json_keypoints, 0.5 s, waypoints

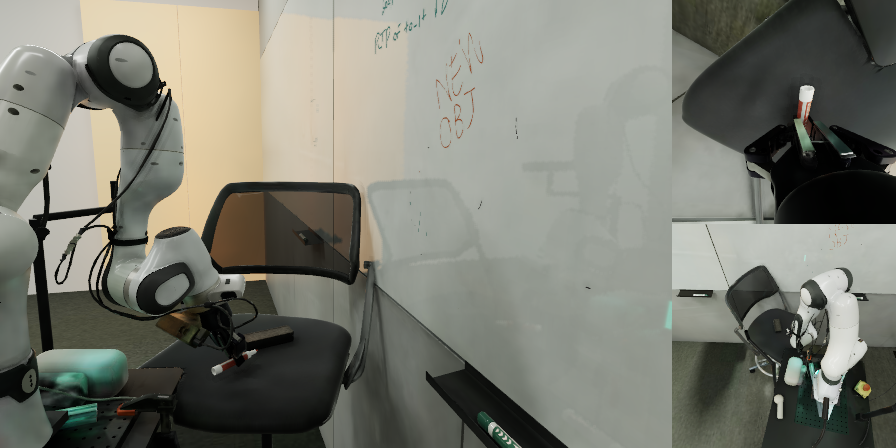R 310 313 30, 28 28 -92, -71 71 0, 18. Camera 499 -649 505, 4 99 -17, 100 -5 0
{"arm": {"points": [277.0, 279.7, 140.0, 324.0, 299.5, 29.7, 296.8, 326.6, 29.7]}}

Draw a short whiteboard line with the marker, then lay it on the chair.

{"arm": {"points": [335.8, 314.5, 239.1, 375.6, 337.1, 127.7, 362.6, 352.5, 128.0]}}
